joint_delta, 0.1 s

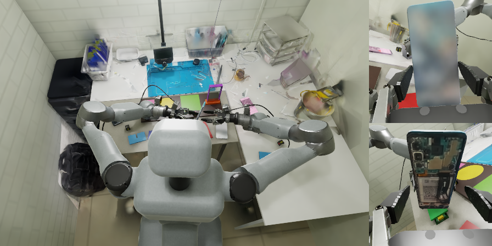R joints -133 -31 59 94 110 19 -60, 435 -102 150, 13 98 -13, 87 -18 -45, 87. L joints 158 54 -87 -79 -108 -16 65, 430 -70 135, -19 -98 1, -88 17 45, 70. Camera -187 -14 1140, 50 1 -87, 4 -100 1

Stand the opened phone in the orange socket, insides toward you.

R493489506506505503511499 L500500500500500500500459
